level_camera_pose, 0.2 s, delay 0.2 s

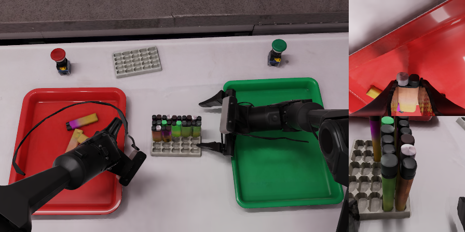R 67 844 380, -84 52 14, 9 -12 99, 100. L -173 820 306, -19 91 36, -54 21 -81, 22. Camera 871, 0 90 43, 100 0 0
R517711345416552514509488599100 L457705326481591536446521419022

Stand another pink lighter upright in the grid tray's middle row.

R518712345417554513508488599100 L460697327503591542471541414011
